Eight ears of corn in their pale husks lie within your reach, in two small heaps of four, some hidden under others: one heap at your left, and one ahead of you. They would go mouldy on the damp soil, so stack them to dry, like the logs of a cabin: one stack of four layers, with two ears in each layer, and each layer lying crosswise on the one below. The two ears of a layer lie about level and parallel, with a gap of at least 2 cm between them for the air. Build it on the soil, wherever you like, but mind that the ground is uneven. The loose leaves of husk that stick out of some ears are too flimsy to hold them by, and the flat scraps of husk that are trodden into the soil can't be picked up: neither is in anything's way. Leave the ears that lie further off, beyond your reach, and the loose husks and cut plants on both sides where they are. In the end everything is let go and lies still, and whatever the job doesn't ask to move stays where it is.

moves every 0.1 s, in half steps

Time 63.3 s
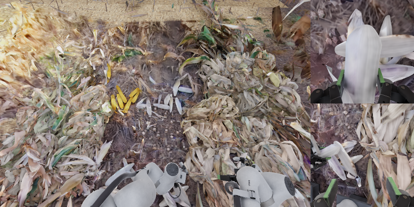C552 R605744295464590526593536503091e551649193 L531800301506600503552499414061e462656244

L523532525
L517516525504496496490
L515504525506498496490
L513500525506498496490
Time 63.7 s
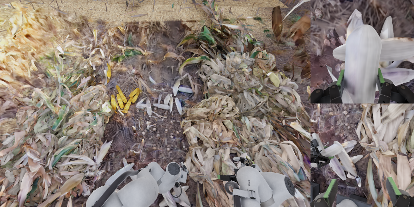C552 R605744295464590526593536503091e551649193 L533803302506600503553499415060e465658247

L511502521506498496490
L507504514
L502506506
L500504502
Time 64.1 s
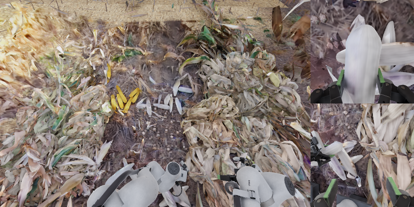C552 R605744295464590526593536503091e551649193 L534803305507600505553500415060e465659248

hold
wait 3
L498512500500498498490
L496526500502496496490
L494536500
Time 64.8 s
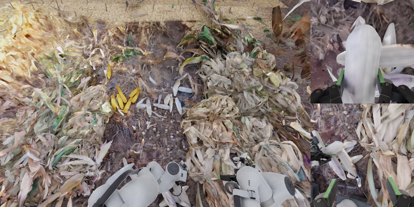C552 R605744295464590526593536503091e551649193 L534805305509599506554500416060e466659249

L492544496
L492538494
L494530492
L496518494
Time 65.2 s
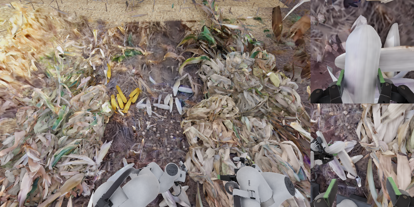C552 R605744295464590526593536503091e551649193 L534809306509599506555500416060e468662251

L496510492
L496510492
L496510492
L496510492500498500530
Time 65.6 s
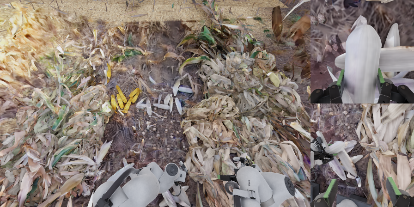C552 R605744295464590526593536503091e551649193 L534809306509599506555500416060e468662251

L496510492500498500530
L496510492500500500530
L494510492498500500522
L494506494498500500512
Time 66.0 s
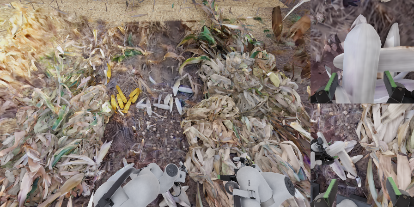C552 R605744295464590526593536503091e551649193 L534811305509599506555500417089e469662252

L496502498
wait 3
L496478500
L496458498
L494434496
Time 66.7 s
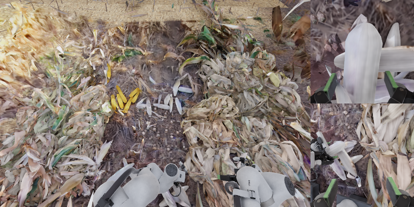C552 R605744295464590526593536503091e551649193 L534810306510599507556500417090e468661251

L491416490
L457410484
L425410482498502502500
L369430481500500500500
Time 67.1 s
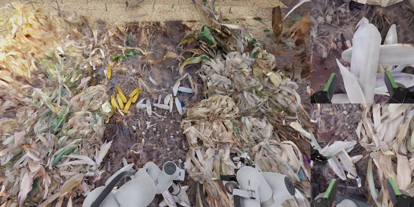C552 R605744295464590526593536503091e551649193 L530800307511599508556500417090e461656245

L327450482
L301472481500500498500
L293484484504500496500
L297492485506500496500
